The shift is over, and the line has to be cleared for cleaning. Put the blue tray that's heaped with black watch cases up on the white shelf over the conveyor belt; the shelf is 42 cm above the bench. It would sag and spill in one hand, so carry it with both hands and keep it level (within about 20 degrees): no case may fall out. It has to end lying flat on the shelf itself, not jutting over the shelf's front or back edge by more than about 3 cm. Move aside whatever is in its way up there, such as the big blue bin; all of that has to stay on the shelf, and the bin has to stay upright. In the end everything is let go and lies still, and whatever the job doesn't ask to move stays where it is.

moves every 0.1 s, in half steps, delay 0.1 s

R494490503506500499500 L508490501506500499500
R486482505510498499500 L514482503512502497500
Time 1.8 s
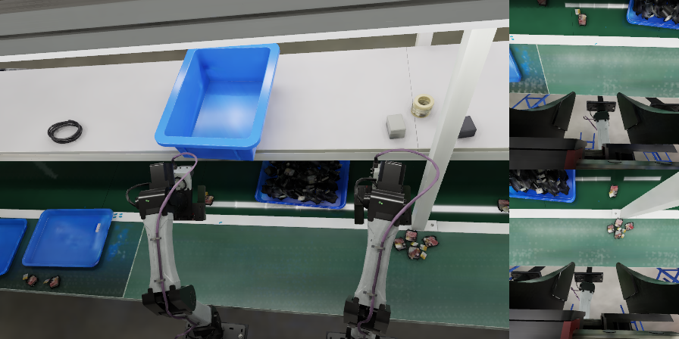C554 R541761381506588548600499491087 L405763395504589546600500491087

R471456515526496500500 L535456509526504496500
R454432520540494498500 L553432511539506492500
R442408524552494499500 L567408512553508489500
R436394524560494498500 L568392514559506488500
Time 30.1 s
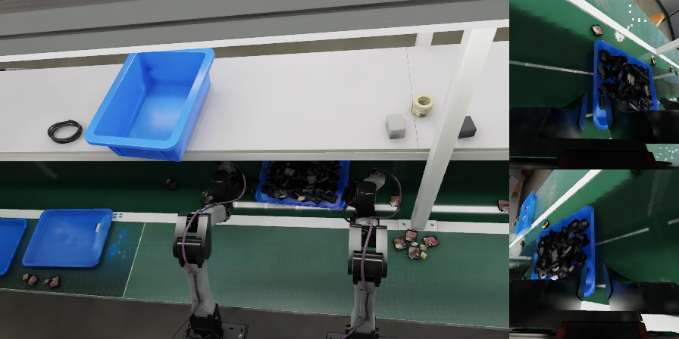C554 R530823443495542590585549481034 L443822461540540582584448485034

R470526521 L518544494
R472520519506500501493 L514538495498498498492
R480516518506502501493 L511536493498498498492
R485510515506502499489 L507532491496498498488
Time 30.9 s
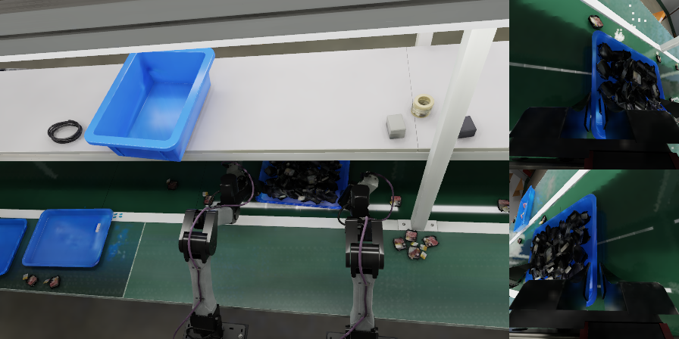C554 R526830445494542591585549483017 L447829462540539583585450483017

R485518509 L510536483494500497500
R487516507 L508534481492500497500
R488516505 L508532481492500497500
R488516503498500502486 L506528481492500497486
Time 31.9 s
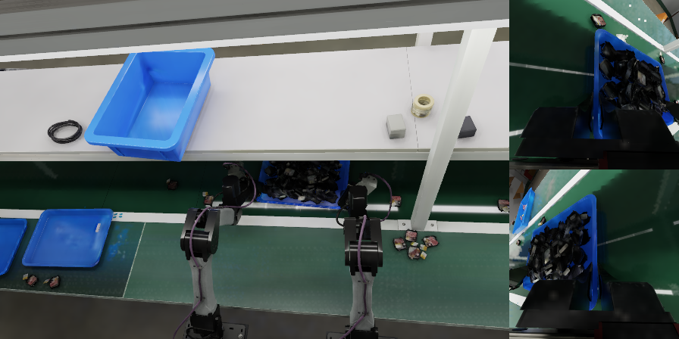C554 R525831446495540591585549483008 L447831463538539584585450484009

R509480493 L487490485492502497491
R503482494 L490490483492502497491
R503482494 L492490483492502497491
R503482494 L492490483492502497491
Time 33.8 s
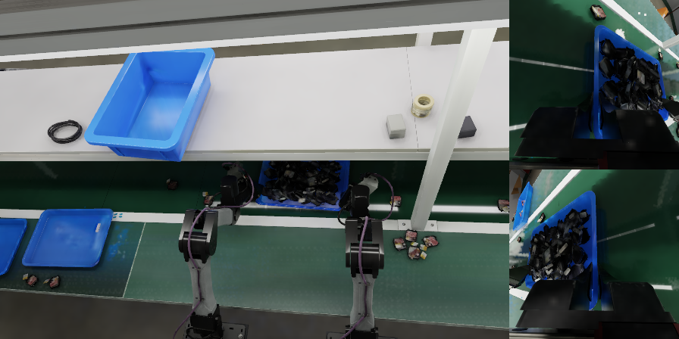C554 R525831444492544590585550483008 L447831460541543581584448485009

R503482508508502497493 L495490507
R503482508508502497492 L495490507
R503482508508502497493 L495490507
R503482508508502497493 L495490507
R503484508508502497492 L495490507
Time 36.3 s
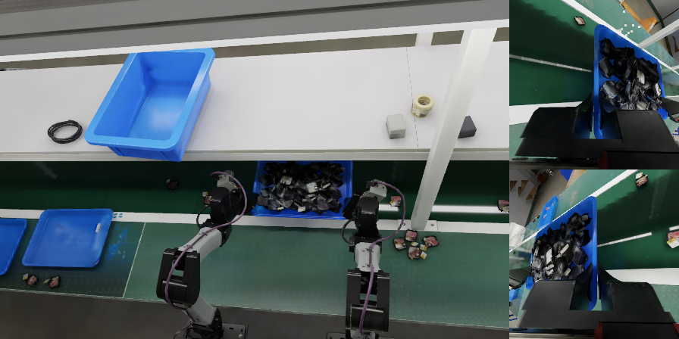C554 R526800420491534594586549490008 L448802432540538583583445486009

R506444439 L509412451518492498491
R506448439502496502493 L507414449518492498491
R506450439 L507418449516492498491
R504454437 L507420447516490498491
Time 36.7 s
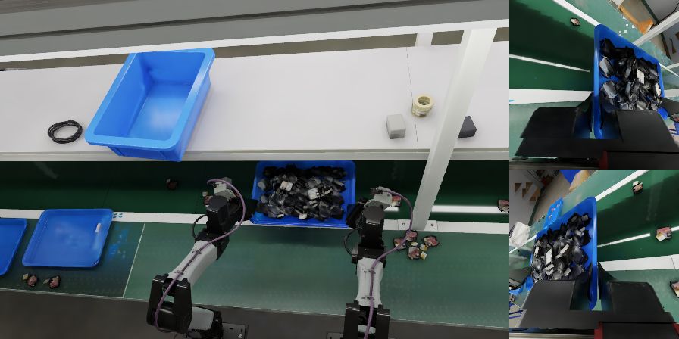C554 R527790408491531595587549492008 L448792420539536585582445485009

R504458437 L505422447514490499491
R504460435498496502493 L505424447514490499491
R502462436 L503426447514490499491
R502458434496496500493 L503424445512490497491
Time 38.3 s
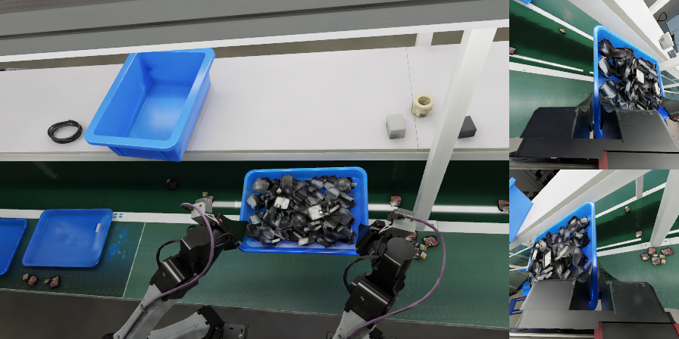C554 R528739367496525597588546492008 L450743377539531587581444484009

R495390507500486498492 L492332517517482488491
R495392511500486498493 L492338521519484488491
R493398513500486500492 L494346525519484488491
R495416533500486502492 L496364545519486490491
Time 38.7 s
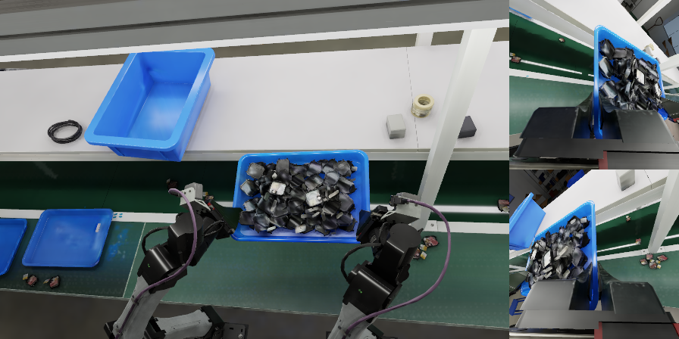C554 R528719366496523597589545493008 L450723377538530588581444484009

R499430554500486502492 L500376564521486492491
R506462580500488504492 L506406588522488494491
R509482598500488504492 L508428606522488496491
R512496607501490506492 L509440612524488496491
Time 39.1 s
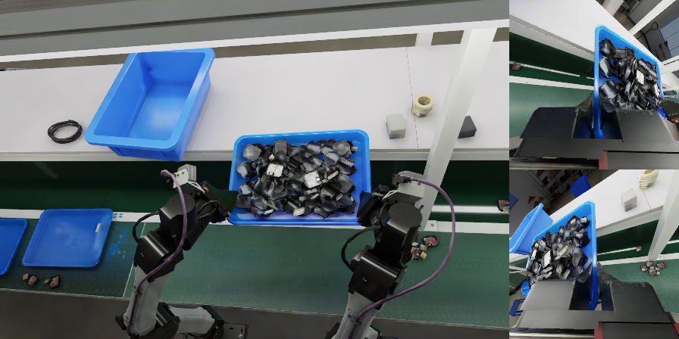C554 R529708373495522597589545494008 L450712383538529588581443484009

R517486611506492501492 L511436615530490495491
R519476615514494499492 L514428621534490495491
R521470619518496498493 L516422627538492494491
R520466621520496496493 L516418629540492494491
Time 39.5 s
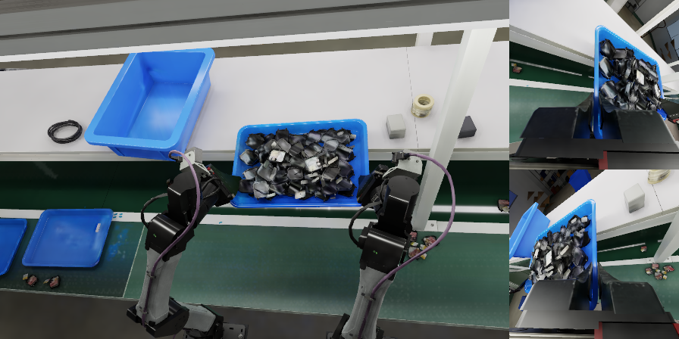C554 R530711386492526596587548494008 L452714396536533587582444487009

R520466625520496496493 L515420631542492494491
R518464623520496496493 L512420629542492494491
R518462621522496496493 L512418629544492494491
R515460617524498496493 L512414627544492494491
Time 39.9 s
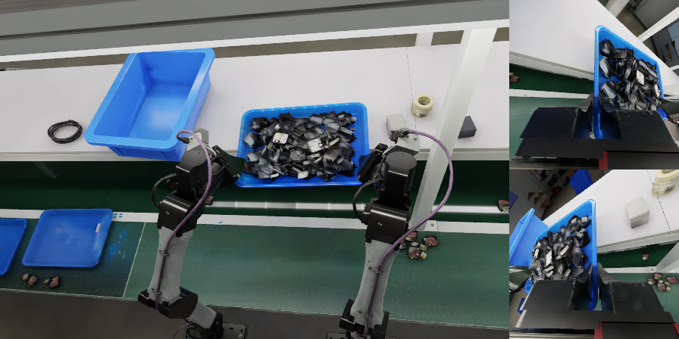C554 R533712401491526596587548495008 L454715411536532588582444487009

R515460615526498496493 L512414625546492496491
R513460615526498496493 L510418626546492496491
R513464617526496496493 L510422628546492494491
R510464604526496496493 L509422614546492494491
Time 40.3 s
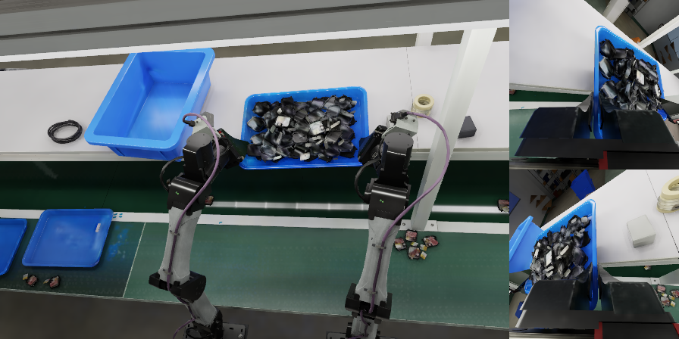C554 R535713416491523597587549496008 L456716425535529589582444486009

R509466598526496496493 L508424608546494494491
R509464592526498496493 L506424602546494496491
R506470580522496498493 L505432590540494496491
R507482570516496498493 L503444578534494499491
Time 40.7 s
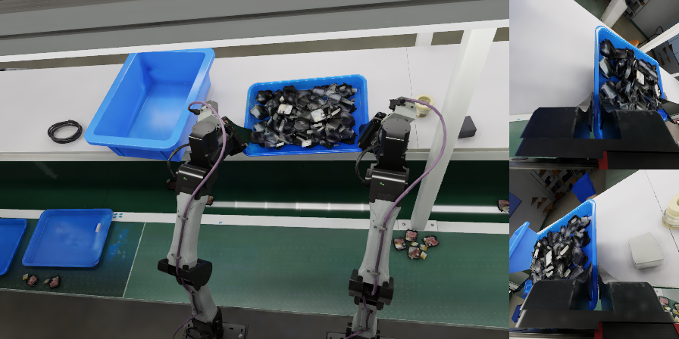C554 R536714427491521597588548498008 L458717437535527590582444484009

R505494554510496499493 L502458562528494499491
R500502544504496502493 L501468552524492502491
R500508538502496502493 L498476546520492502491
R499512534500496502493 L500482546516494504491
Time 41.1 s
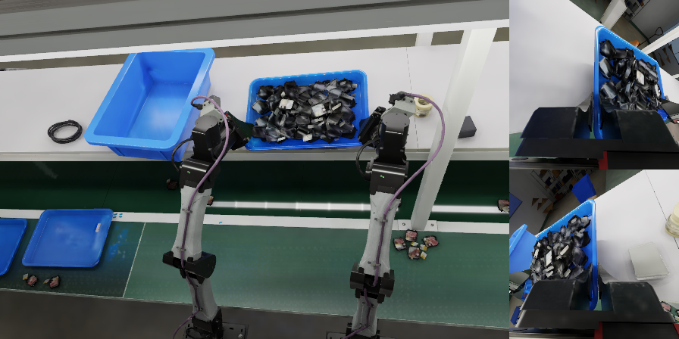C554 R537716432491521597587548498008 L458719441535527590582445484009

R501520534498498502493 L500492546515494505491
R501524534496498502493 L500498546511494505491
R499520532 L498494540513494505491
R501520532496496502493 L498496540513494505491
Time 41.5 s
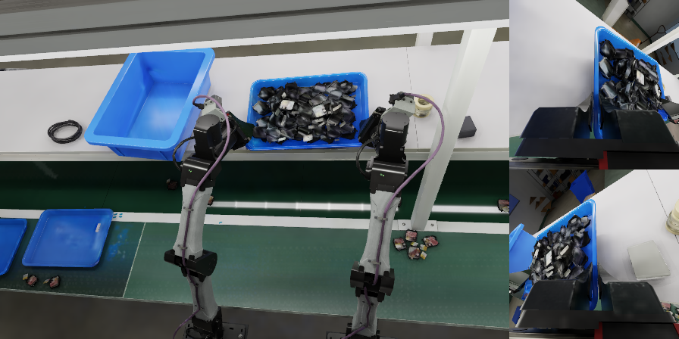C554 R537718432492523597587549496008 L459721442535529589582445485009

R499520532 L498496540513492505491
R499522534496496502493 L498500542511492505491
R499516532 L500494540513494505491
R501518532498496502493 L500498542511494505491
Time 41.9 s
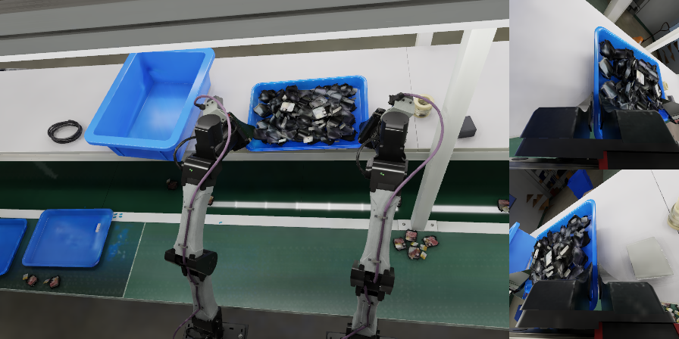C554 R537721433491527596587549494008 L459723442535532588583445487009

R501516530498496502493 L500498542511494505491
R499506528 L498490540515494505491
R499504528 L498490538515494505491
R499504528 L500490538515494505491
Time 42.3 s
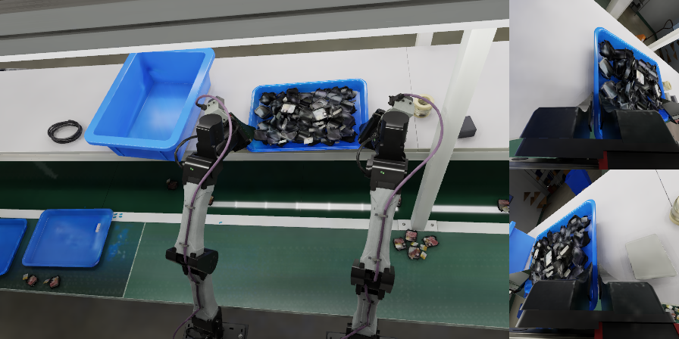C554 R538723433491529595586550493008 L459724443535534587583446488009

R499504528 L500490540515494505491
R497504528 L500488540515494505491
R497504528 L498488538515494505491
R499504530 L498488538515494505491
R499504528 L500488538515494505491
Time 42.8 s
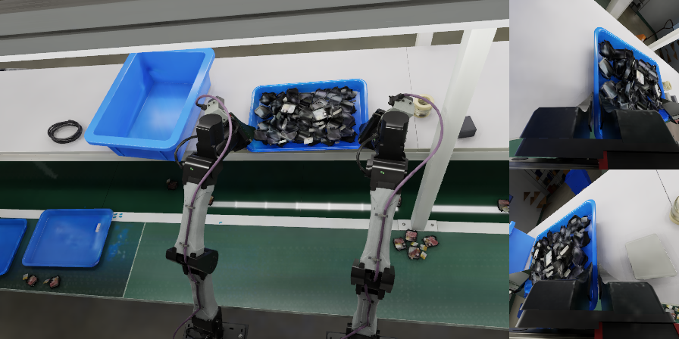C554 R538723433491530595586550493008 L459724443535534587583446488009

R500502526 L500488538515494505491
R500500524 L500488538515494505491
R500500524 L500488538515494505491
R498500524 L500488538515494505491
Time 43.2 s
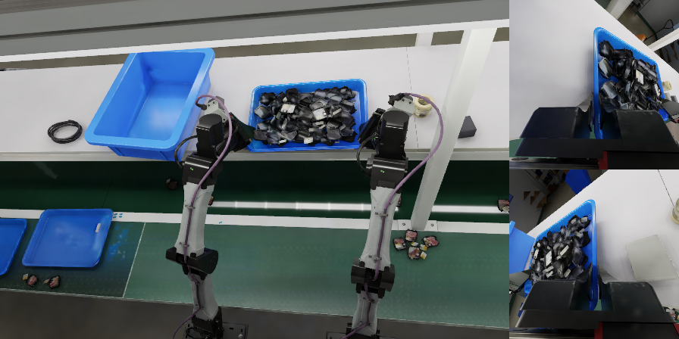C554 R538723434491530595586550493008 L459725443535534587583446488009

R500500522 L499488536515494505491
R500498522506496497493 L497488532514494503491
R500494520506496497493 L496488526512494503491
R498494520508496497493 L496488526512494503491
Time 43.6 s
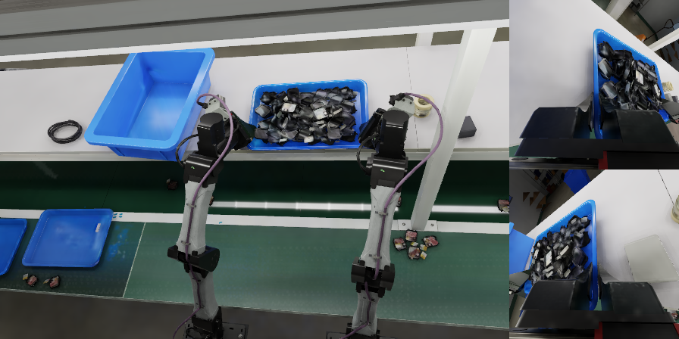C554 R538724434492531595586551491008 L459725444535533588584447487009

R498494520508496497493 L496488524512492501491
R498494520508496497493 L496488524512492501491
R498494518508496497493 L496488524512492501491
R498494518508494497493 L494488521510492501491
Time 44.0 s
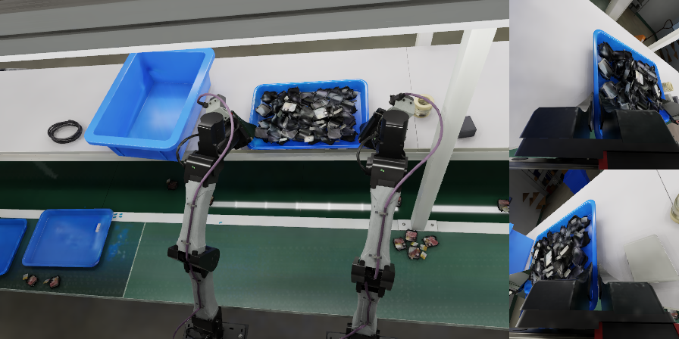C554 R538724434492531595586551491008 L459725445535532588584447486009

R498494518508494497493 L494488519510492501491
R498494516508494497493 L494490517508494501491
R496494516508494495493 L494490517508494501491
R496492516506494495493 L493488515508494501491
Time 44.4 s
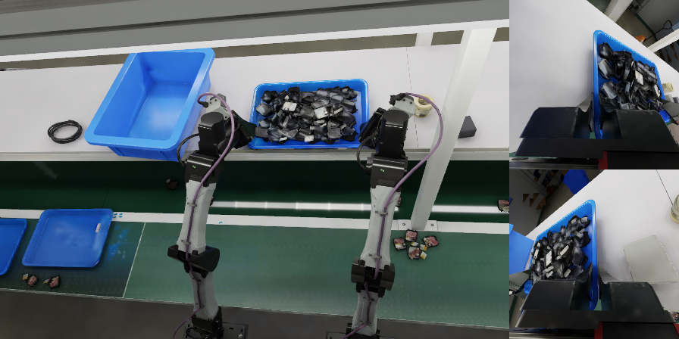C554 R538724435492531595585551490008 L459725446535532588584447486009

R495492515506494495493 L493490515508494501491
R497492514506494495493 L493490515508494501491
R497492512506494495493 L495490515508494501491
R497492512506494495493 L495490515508494501491
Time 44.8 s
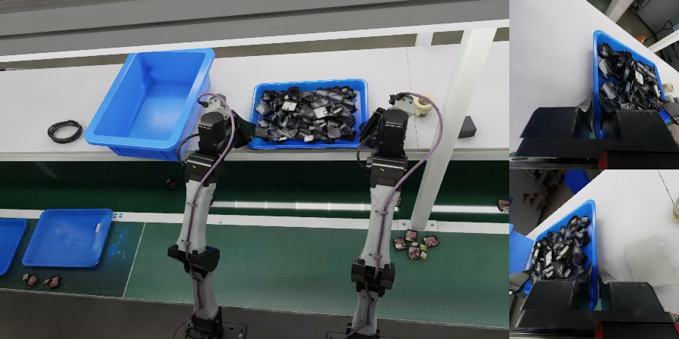C554 R538724435492530595585551491008 L459725446534532588584447486009

R496492518508494495493 L494490521508494501491
R494494525510494495493 L493492527510494501491
R493496533510494495493 L491494533510494501491
R494498539512494495493 L490494539512494501491
R491510535506494497493 L495506535506496499491
R489522529498494500493 L500518526500498500491
R488534525492494503493 L508530517494502501491
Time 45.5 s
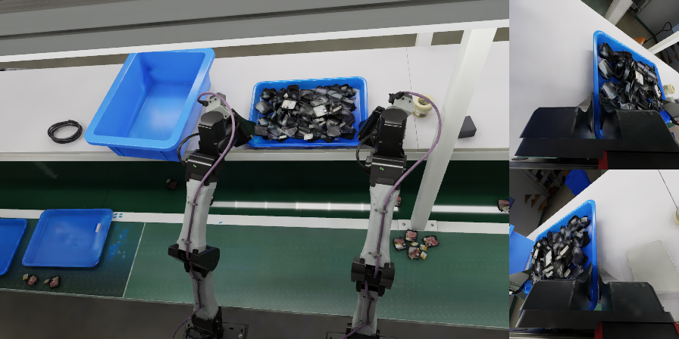C554 R538724437492529595585551492008 L459724447534530589584448486009

R486546523486492505493 L513542515488504501491
R484552522482492506507 L515550511484506502505
R482560520481492508500 L519556508482506502500
R482560520481492508514 L519556506482506502514
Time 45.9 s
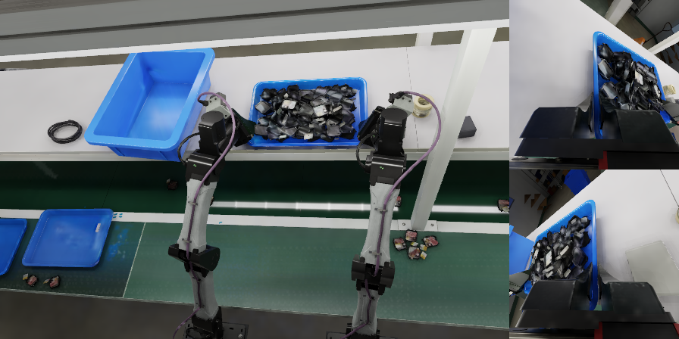C554 R538725437492530595585552491008 L459724448534530589584448486009

R482558518482492506511 L519554506482506502510
R482558518482492506507 L518552504482506500506
R479560516481490508500 L516550502482506500500
R479562516479490508500 L516550502482506500500
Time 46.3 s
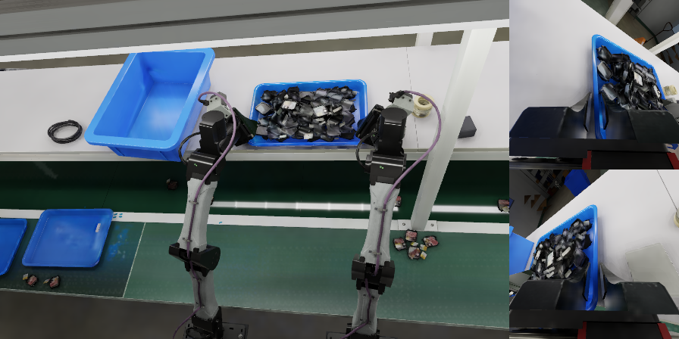C554 R538724438493529595585551491019 L459725449533530589584448486020

R479564514479490510500 L516550500482506500500
R483554512481494508500 L512540501486504499500
R485546507485496507500 L510528499490500499500
R490524503491500507500 L502506498498494498500
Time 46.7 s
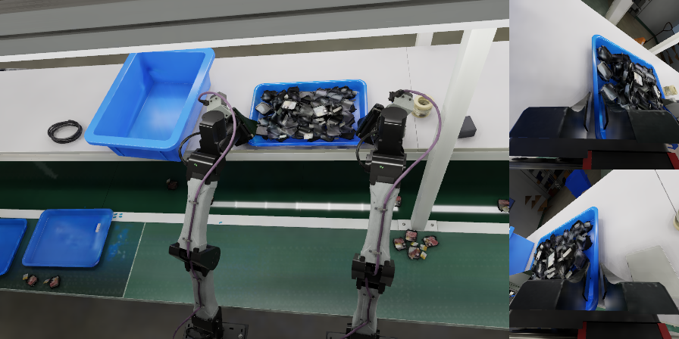C554 R538724438493528596586551492019 L459725449533530589584448486019

R498504500496504504500 L493484495506488497500
R503488492500508502500 L489464487512484497500
R507470487506510501500 L486442477518482494500
R508454481512512501500 L479424470526480494505
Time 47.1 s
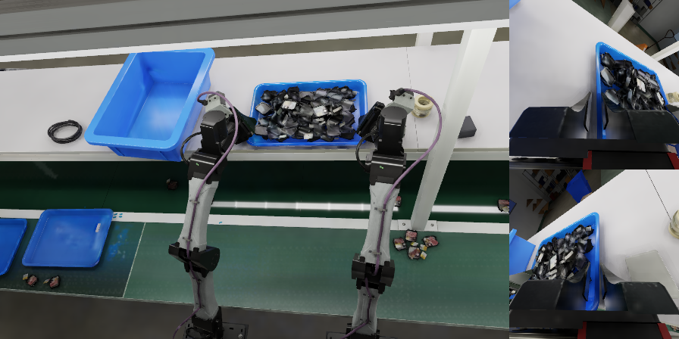C554 R539721439495524597586550492020 L457724451527526593586449490019

R510442475516514500500 L478414462527480493505
R497448448514512497513 L494430434524486500512
R487466427509510493513 L510450413518494502509
R480496422501508494508 L519474400511500507506
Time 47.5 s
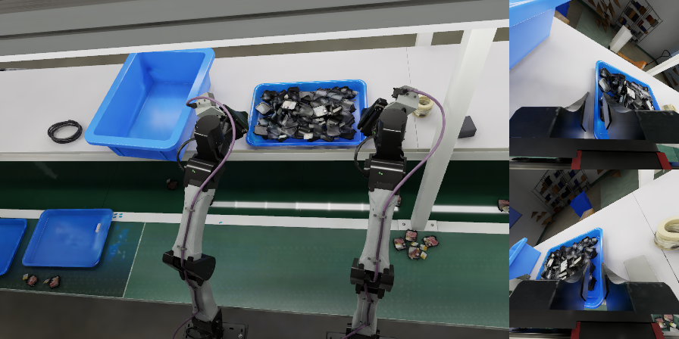C554 R541709434502512599588547493028 L452713447515513598587451493029

R475516426497504492509 L516478398509502507510
R475532432493504491509 L515484400507502509510
R478546438489504489506 L515494404505504512506
R478546440487504489509 L515502406503504512509
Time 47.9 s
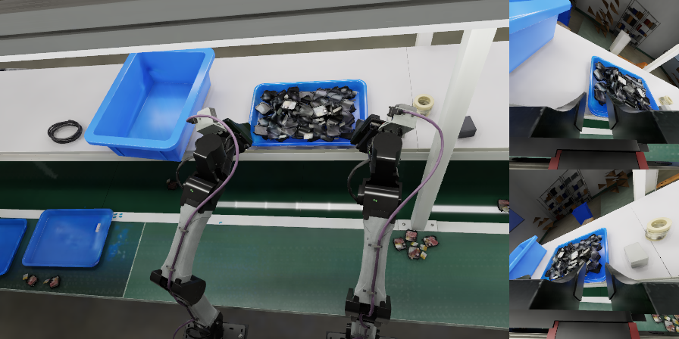C554 R536703418505503600590543494040 L454709432514508599589455491040

R481544444487502489509 L514506414501504512509
R483548453485502491506 L513508422501502510506
R487554465483502494500 L512508435499502508500
R490558481482502496500 L509514451497502506500
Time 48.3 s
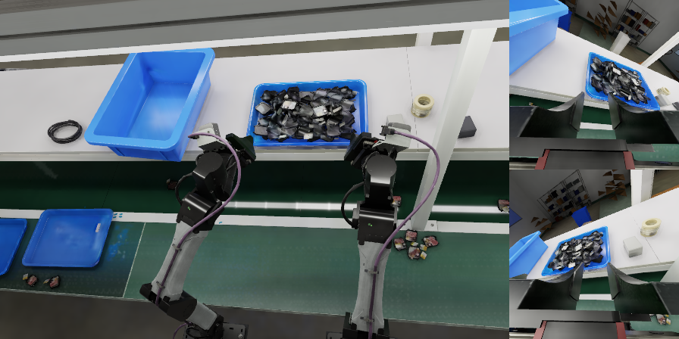C554 R533701407507498600593537495049 L455707420514505599591460489049

R493560489480502498505 L510516459497504506505
R495562494480502498505 L511520463495504507505
R495562494478502500500 L514520462495506507500
R493560495478500500500 L513516465495506507500
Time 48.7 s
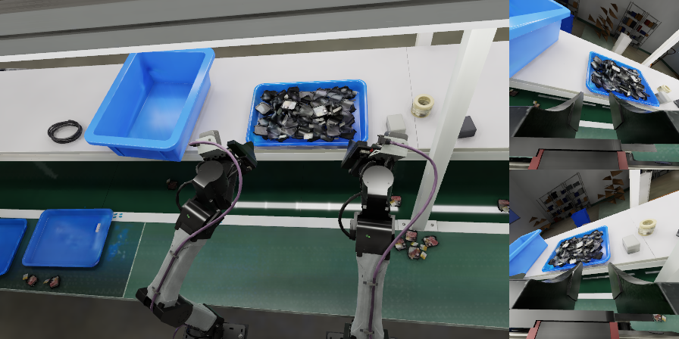C554 R531701402508496600594534494054 L455707415512503599592463490053

R493558495478500500500 L513518465495508507500
R494562497478500500500 L513520465494508505500
R496566502476500502500 L513522471492508505500
R497566506476500502500 L514520475494508505500
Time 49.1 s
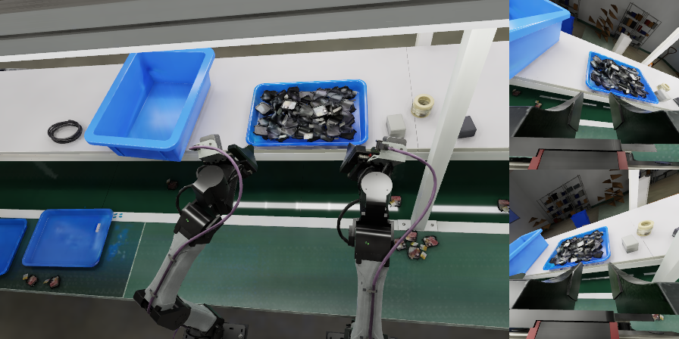C554 R531700399508495600594532494054 L455706412511503599593464490053

R497566506476500502500 L512520477494508505500
R497566508476500502500 L514520477492508505500
R497564510476500502500 L514518479494508503500
R497562512476500502500 L514518481494508503500
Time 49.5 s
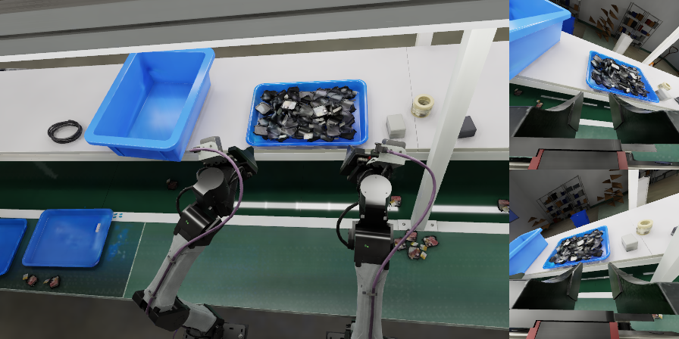C554 R530700398508495600595532494054 L455706411511503599593465491053

R497564514476498502500 L512518481494508503500
R499564514476498504500 L514518483494510503500
R499564514476498504500 L514518483492510503500
R499562514476498504500 L514520483492510503500
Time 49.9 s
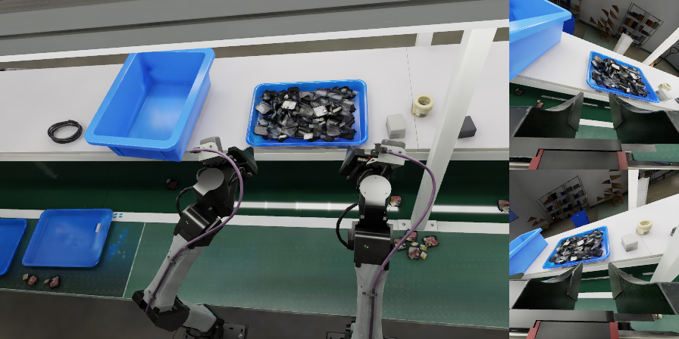C554 R530700398508495599595531494054 L455706411510502599593465491053

R497562514476498504500 L514520483492510503500
R497562514476498504500 L516520482492510503500
R497562514476498504500 L516520482492510503500
R499562514476498504500 L516520482492510503500
R499562514476498504500 L514520483492510503500
R499560512476498504500 L514520483492510503500
R499560512476498504500 L513520485492510503500
R499560512476498504500 L511518485492508503500
R499560512476498504500 L513520485492508503500
R499560512476498504500 L511520485492508503500
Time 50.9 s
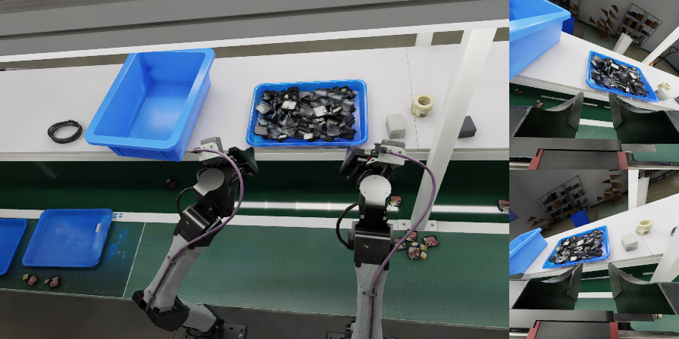C554 R530701398508495600595531494054 L455706411511502599593465491053

R499558512478500504500 L511520485492508503500
R499550512480500504500 L509520487492508503500
R499536510486500501500 L509520487492508503500
R499524508490498501500 L509520485492508503500
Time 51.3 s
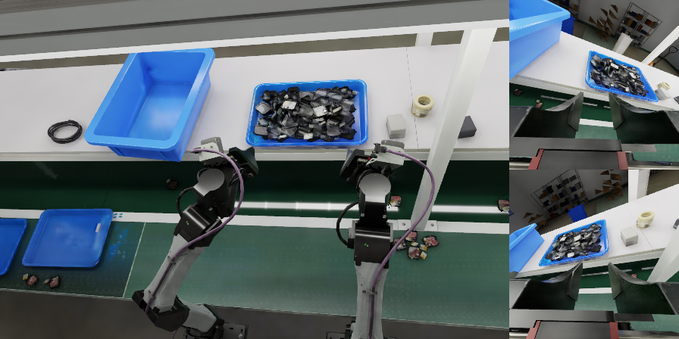C554 R530705399508501600594532492054 L455706410511502599593465490053

R499520506492498501500 L509520487492508503500
R499520506492498501500 L509520485492508503500
R499520506492500501500 L511520487492508503500
R499520506492500501500 L511520487492508503500
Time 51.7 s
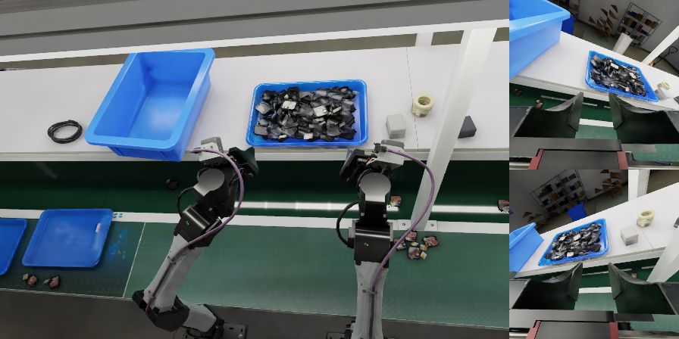C554 R530705399508501600594532491054 L455706410511502599593465490053

R499520506492500501500 L511520487492508503500
R499520506492500501500 L509520487492508503500
R499520506492498501500 L511520487492508503500
R497520506492498501500 L509520487492508503500
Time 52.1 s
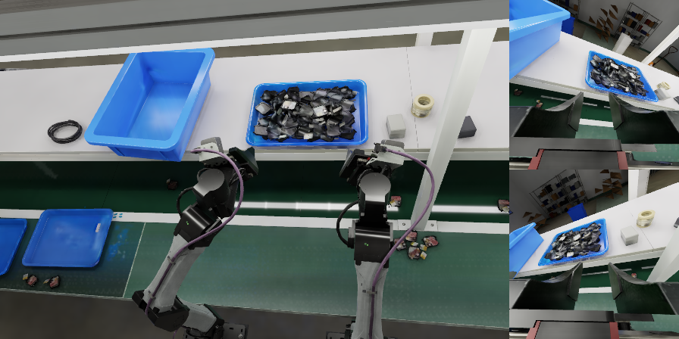C554 R530705399508501600594532491054 L455706410511502599593465490053

R499520506492500501500 L509520489492506503500
R499520506492500501500 L509522489492506503500
R499520506492500501500 L509522489492506503500
R499520506492498501500 L509522489492506503500
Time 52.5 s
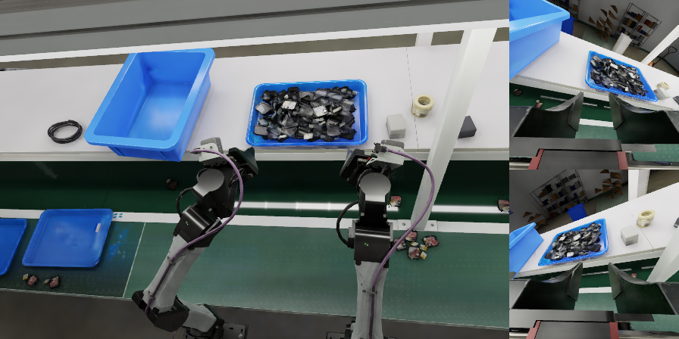C554 R530705399508501600594532491054 L455706410511502599593465490053

R499518506492498501500 L509522489492506503500
R499520506492500501500 L509522491492506503500
done
